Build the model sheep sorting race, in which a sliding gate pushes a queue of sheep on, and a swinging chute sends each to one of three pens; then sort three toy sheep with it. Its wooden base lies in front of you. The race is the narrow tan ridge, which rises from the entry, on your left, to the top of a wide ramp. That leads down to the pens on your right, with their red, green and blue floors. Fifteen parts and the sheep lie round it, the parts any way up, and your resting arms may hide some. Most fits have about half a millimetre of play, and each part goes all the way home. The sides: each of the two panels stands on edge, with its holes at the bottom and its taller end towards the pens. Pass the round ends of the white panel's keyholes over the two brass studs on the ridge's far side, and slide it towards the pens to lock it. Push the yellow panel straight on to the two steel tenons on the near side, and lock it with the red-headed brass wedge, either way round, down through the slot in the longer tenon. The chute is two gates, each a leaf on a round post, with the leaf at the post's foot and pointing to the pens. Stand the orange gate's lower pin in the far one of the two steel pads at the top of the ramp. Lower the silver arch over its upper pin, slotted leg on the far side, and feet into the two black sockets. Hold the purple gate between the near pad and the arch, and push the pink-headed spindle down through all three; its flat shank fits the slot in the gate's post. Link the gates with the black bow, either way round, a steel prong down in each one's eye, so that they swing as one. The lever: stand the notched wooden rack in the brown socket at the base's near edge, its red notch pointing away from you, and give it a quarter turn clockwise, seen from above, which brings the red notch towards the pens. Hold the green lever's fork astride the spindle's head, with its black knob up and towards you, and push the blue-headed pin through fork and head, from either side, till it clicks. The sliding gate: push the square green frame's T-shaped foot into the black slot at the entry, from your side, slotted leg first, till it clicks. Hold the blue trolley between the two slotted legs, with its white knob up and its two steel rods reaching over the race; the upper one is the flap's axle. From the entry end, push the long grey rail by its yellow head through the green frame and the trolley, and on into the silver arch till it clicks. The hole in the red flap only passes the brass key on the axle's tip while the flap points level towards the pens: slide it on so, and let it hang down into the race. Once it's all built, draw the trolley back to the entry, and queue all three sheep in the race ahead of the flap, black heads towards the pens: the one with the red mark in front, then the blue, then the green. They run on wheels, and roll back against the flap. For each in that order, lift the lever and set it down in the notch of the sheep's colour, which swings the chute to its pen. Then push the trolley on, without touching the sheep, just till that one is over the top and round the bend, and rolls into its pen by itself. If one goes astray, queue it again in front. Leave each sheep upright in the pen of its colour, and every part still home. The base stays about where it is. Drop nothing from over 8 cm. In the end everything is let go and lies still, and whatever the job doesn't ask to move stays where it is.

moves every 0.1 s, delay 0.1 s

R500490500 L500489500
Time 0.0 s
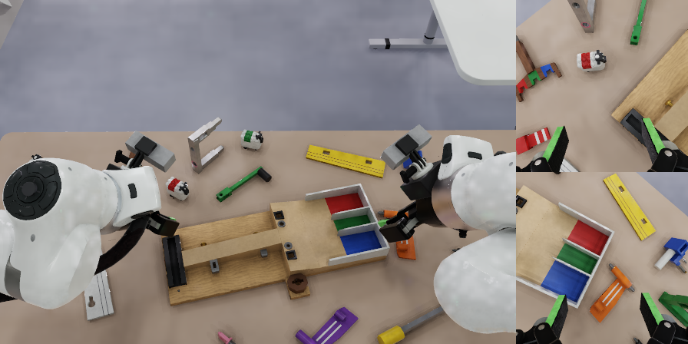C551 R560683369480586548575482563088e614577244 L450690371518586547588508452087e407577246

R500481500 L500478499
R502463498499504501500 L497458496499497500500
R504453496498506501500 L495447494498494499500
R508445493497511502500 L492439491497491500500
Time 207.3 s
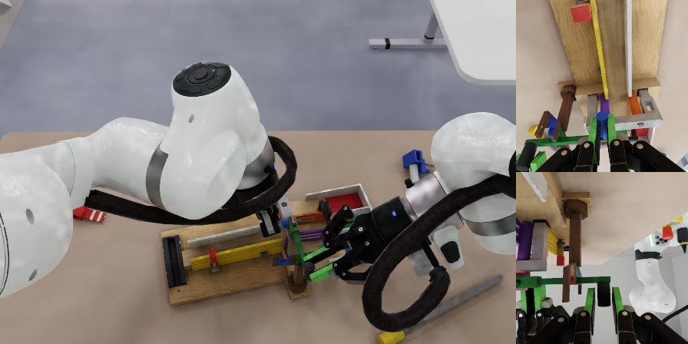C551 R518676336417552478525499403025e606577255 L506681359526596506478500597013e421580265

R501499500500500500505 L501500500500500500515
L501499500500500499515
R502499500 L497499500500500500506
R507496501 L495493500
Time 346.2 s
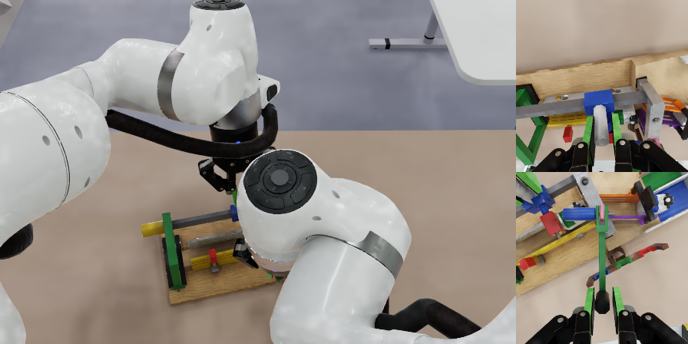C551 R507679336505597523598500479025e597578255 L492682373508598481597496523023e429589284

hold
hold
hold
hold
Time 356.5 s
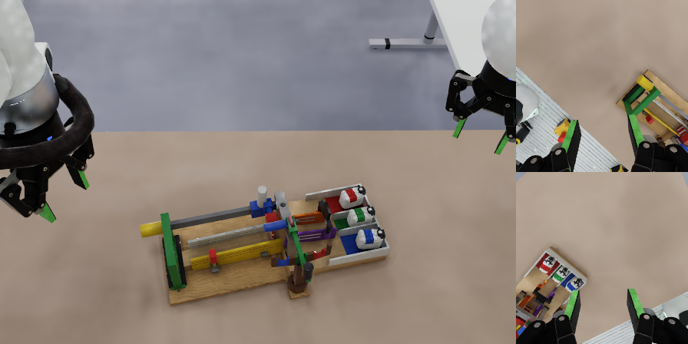C551 R583645375500600500585500447060e606577257 L431645346499600501552500585060e398580231

hold
hold
hold
hold
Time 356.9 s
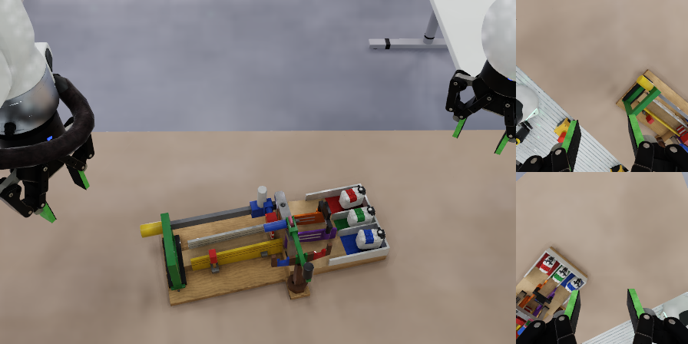C551 R583645375500600500585500447060e606577257 L431645346499600501552500585060e398580231

done
